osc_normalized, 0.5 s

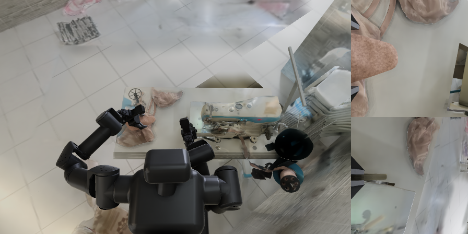R 372 -97 152, 75 0 -66, 17 -97 19, 8. L 423 182 86, 16 -53 -83, -96 -27 -1, 74. Camera -26 -41 1274, 37 2 -93, 1 -100 -2

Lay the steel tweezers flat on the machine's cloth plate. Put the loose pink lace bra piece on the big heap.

[0.185, -0.146, -0.029, -0.041, 0.035, -0.339, 1.00, -0.002, 0.047, -0.077, -0.003, 0.004, 0.004, -0.09]
